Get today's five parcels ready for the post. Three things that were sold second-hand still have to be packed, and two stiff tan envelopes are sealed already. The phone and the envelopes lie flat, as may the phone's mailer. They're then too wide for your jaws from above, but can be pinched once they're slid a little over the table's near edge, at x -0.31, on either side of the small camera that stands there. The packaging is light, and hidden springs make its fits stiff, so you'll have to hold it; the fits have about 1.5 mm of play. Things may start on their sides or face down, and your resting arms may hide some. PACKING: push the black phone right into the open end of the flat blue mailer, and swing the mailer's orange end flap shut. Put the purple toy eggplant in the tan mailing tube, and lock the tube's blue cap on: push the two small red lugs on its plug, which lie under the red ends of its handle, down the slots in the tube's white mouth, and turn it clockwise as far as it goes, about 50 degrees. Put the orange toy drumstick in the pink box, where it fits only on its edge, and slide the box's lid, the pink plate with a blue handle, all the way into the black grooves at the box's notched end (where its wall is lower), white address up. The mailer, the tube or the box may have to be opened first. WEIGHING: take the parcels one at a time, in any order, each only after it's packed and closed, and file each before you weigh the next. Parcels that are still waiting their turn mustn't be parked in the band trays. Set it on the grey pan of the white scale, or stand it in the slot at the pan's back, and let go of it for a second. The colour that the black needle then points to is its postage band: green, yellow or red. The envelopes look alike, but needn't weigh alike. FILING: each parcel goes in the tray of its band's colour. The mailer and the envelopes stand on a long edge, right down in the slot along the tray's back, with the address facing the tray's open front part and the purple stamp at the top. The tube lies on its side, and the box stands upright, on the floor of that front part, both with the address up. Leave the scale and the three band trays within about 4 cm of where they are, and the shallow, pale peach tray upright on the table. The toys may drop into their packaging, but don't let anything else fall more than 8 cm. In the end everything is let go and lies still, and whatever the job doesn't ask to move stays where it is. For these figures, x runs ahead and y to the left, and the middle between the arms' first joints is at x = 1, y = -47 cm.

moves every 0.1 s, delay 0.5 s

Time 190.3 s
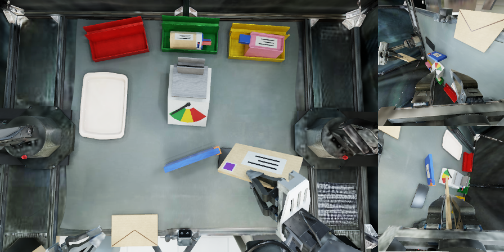C586 R532608235452578541479444580006 L449637194575554538444583493038

R481485533488502506495 L512526473503500483500
R484491521492501504495 L507518482503500489500
R483493523492501505495 L508517480502500489500
R481493525492499506495 L509519474502500487500
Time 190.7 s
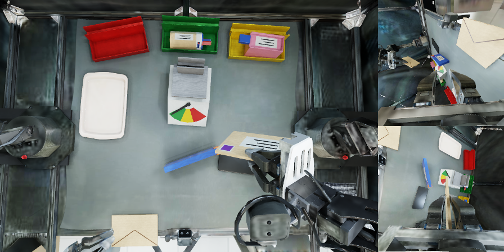C586 R530602246452582531485458589006 L453645188582539541459591496033

R479491534490501508495 L510523469502499485500
R482493527493501506495 L507517478502499489500
R481496526493500507495 L507516477501499489500
R478499528493498509495 L508517472501500488500
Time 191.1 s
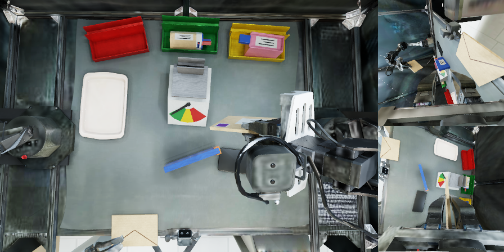C586 R527598257448583522490469594006 L457653180587525543474597497033

R476499537492500511495 L508521468502499486500
R480504530494501507495 L506515477501499489500
R479511529493500507495 L503507490501500494500
R476516530493498509495 L501501497501500497500
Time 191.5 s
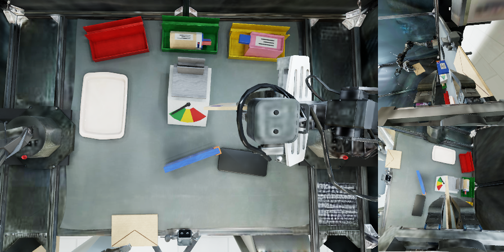C586 R524595267443581515493478597006 L460659170589512544487599499033

R476516538492500511495
R476520540491502512495
R475524539492502514495 L501501502
R477524534492502513495
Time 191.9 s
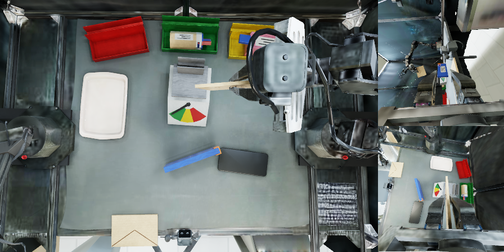C586 R519593277434574509495484599006 L463665161589501545499600500033

R479525532493504513495
R480527530494506512495
R482527528494506510495
R486523522495505508495
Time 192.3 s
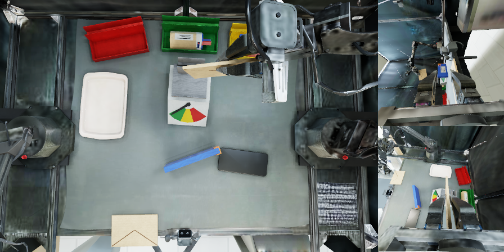C586 R514596287424564502495490599006 L463665160589500545500600500033

R489523518496505505495
R491523514497504503495
R493522511498503501495
R494521511498503500495
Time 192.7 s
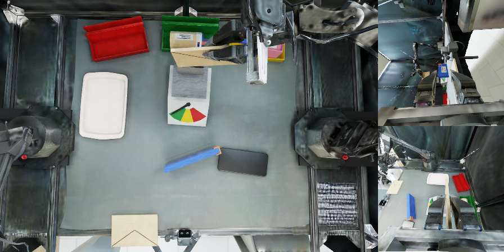C586 R508601296414551501498495600006 L463665160589499545501600501033

R494520510498503500495
R495520510
R495519510498503500495
R495519510
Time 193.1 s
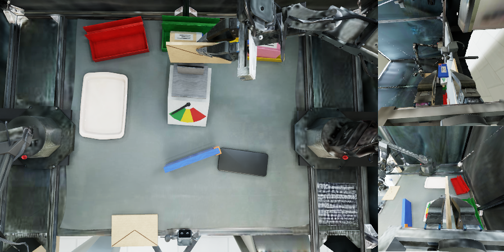C586 R505606300411545503502498600006 L463665160589499545501600501033

R495517509
R496514508
R497512508
R497512507
